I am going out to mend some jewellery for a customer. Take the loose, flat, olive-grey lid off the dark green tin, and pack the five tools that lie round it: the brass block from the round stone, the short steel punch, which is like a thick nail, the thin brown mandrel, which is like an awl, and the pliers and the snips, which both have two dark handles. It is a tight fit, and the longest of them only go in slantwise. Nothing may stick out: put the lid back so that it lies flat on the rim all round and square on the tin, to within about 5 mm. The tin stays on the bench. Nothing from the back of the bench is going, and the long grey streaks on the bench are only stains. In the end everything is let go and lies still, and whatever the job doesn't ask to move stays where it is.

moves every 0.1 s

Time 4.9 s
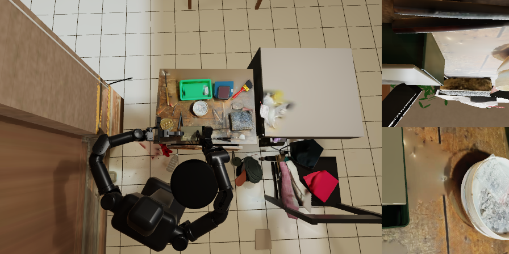C579 R515862309481578560597522502032e541791196 L484864304598521503521402501027e356812270

R497499500
R498500500
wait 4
R500492500 L499500501500501499491
R502485500 L499500501500501498491
R509478500499511500500 L500501501500500498475
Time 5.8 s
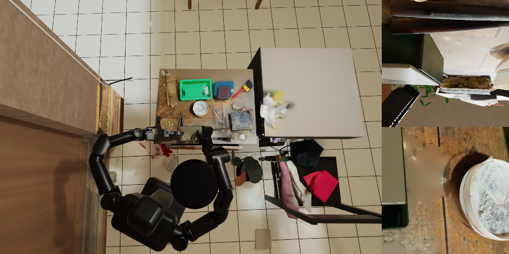C579 R515860309483579559597522499032e541790195 L483864305598519502519402501017e356813270

R515476499499523500500 L501500499500500498479
R517483497498529501500 L501497499500500496488
R516492495498531502500 L500498499500500496495e497511497
R515497494497532502500 L500496499500500496500e496512497
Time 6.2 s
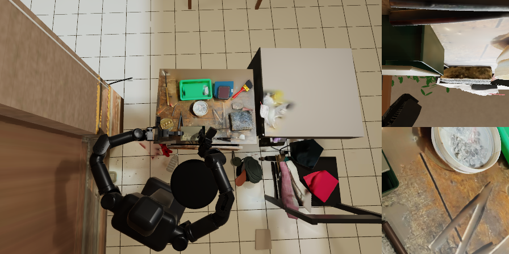C579 R523854308508580559587523457032e542790193 L484862305599514502514401500005e355815269

R514500493496532502500 L500493499500500495500
R513498495497532501500 L497483495500500491497
R512498495497532501500 L493476490500500487497
R513498495497532502500 L489485472500500492497
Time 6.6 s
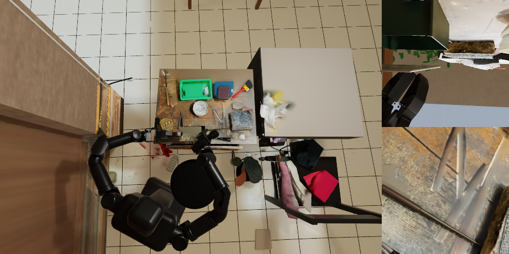C579 R530853305533583545556521420032e539792198 L481856302600502503502400500004e351817267

R514498495497532502500 L488495455
R512498496498526501500e483509518 L485500448
R509498498499519500500e486509515 L482502450
R505500499499510501500 L478505457
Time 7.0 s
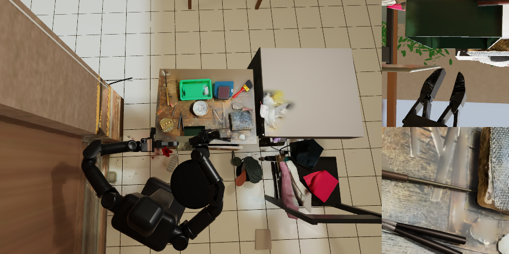C579 R534853303544585530527519406032e533794204 L475856286600501503501400499004e340817261

L476507460
L480506470
L485505477
L493501488
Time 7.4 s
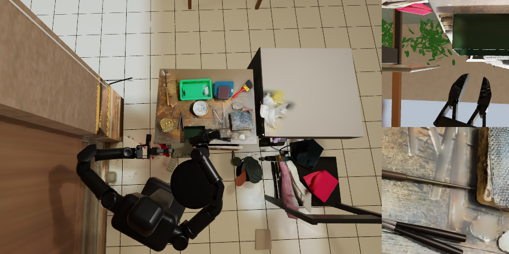C579 R535853303544585528525519405032e532795205 L467859273600501502501400500004e331817255

L498500496
hold
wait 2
R505507506500502500500
R510514511500504500500
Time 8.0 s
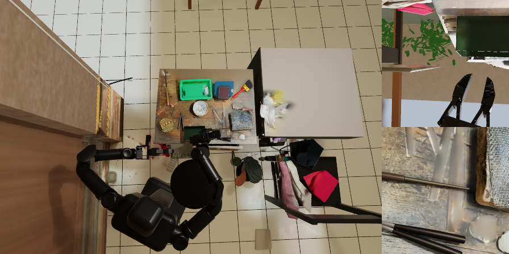C579 R536854305544585528523519405032e530796207 L466859272600501502501400500004e331817254

R518526518500508500500
R524534523500511499500
R522535519500509499500
R518531513500507500500
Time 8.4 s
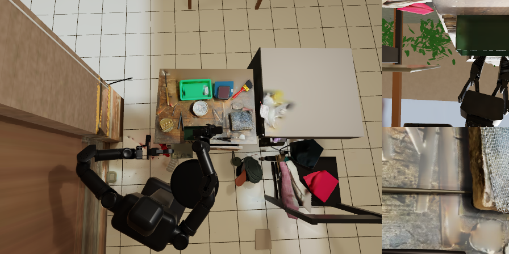C579 R543866313547585523512519403032e520804214 L466858273600501502501400500004e331817254

R513524506500504500500
R507521502e491519504
R504512500500500500469e497514501
R499507499499501501469
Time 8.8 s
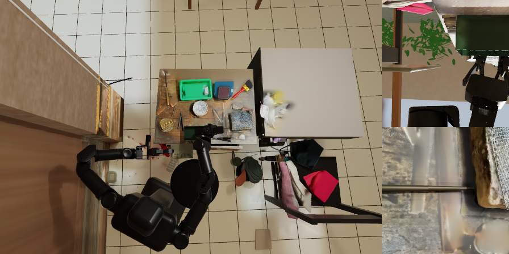C579 R545873314548585521510519402016e516810216 L466858273600501502501400500004e331817254

R501501500500500500479
R501501500500500500492
R501501500500500500492
R501501500500500500492
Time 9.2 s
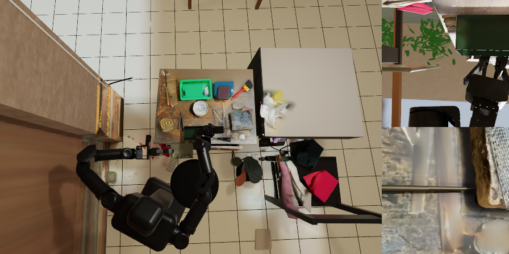C579 R546873314548585521510519402009e516810216 L466858272600501502501400500004e331817254

hold
hold
R500494500
R500488500
R496469499500496500492
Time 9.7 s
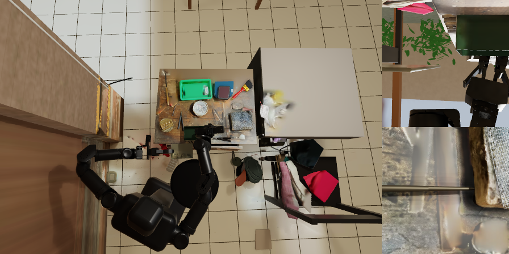C579 R545871314548585521510518402009e516809216 L466858272600501502501400500004e331817254

R493454499500491500492
R488453499499479499492
R482460497497469499492
R483477495496464500492
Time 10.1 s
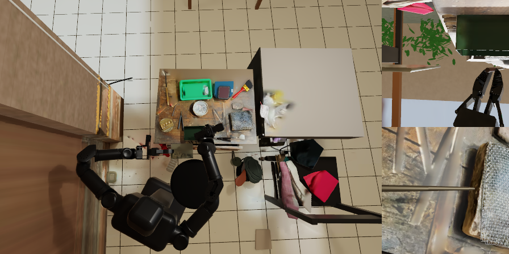C579 R539855313538586532543514411009e528798209 L466858272600501502501400500004e331817254

R484489496497462500492
R486497495496462500492
R488497495496462499492
R491496495496462499492
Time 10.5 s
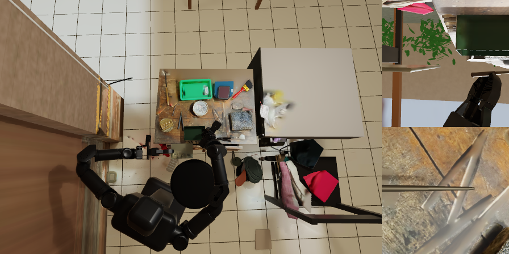C579 R532854311518589543582511443009e533794205 L466858272600501502501400500004e331817254

R490497494496462499492
R489496495496463499492
R490495495495464499492
R487496493494460499492e468482514
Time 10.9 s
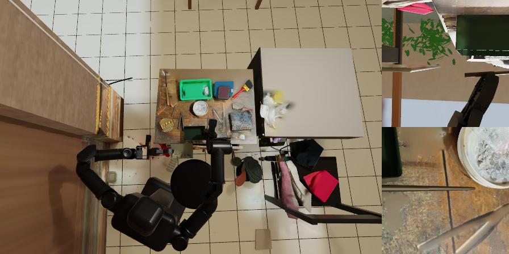C579 R526854310494590542599510494009e523787210 L466858272600501502501400500004e331817254

R485496490493454498492e475485510
R484496486492448498492e481490507
R481496484491442497492e484497507
R476498478489438497492e486503508
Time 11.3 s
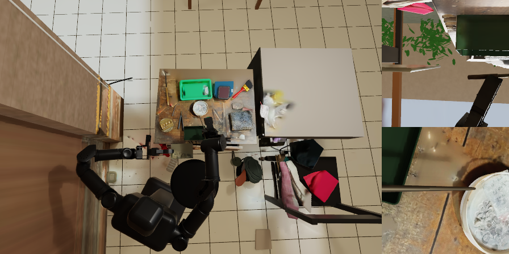C579 R522853311479591537595509531009e518785213 L466858272600501502501400500004e331817254

R471500473487436496492e485511510
R473502472488446495492e487512509
R478505476491460496492
R490504491497484499492
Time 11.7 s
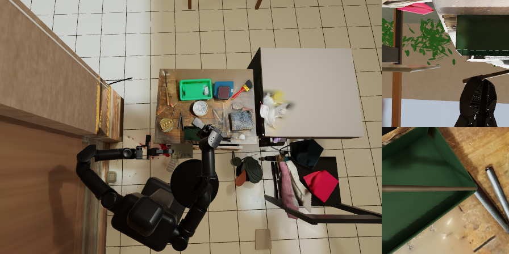C579 R511853303467594506554514583009e513789216 L466858272600501502501400500004e331817254

hold
hold
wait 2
R502500499
R503500498
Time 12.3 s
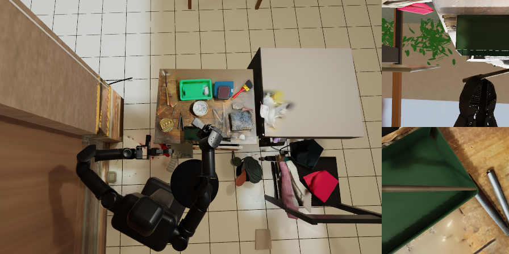C579 R511854302467594505553514584009e514789216 L466858272600501502501400500004e331817254

R502508498
R501515500
R498518500
R496517501
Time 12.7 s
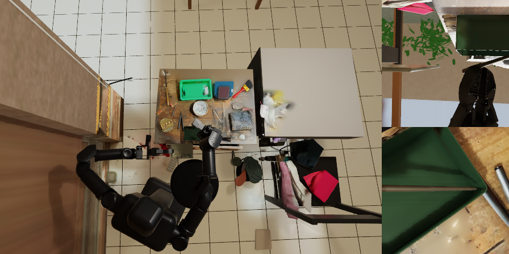C579 R512858302468594505553513584009e515791216 L466858272600501502501400500004e331817254

R496515502
R495515502
R496513501
R497511501
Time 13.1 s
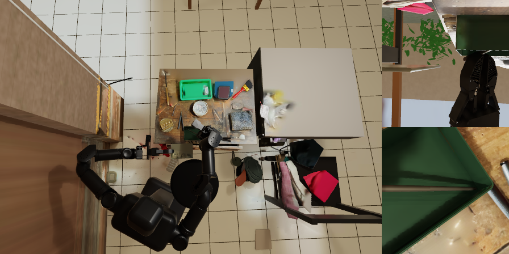C579 R511864303468595505553513584009e514794216 L466858272600501502501400500004e331817254

R498509500501500502492e509511498
R499508500503500505492e515510494
R496507500504500508492
R498507499503499506492
